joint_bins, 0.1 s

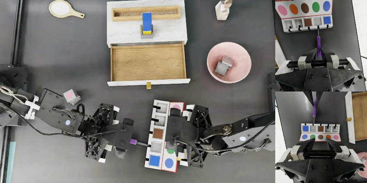R joints 24 4 36 -31 29 56, -109 -92 74, 8 47 -88, 99 -12 3, 44. L joints -18 12 36 7 18 -11, -118 79 27, -9 -40 -91, -98 22 0, 14. Camera -164 -9 804, 23 4 -97, 3 -100 -4

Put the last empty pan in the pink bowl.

130 136 122 123 126 135 172 127 129 126 133 129 119 0
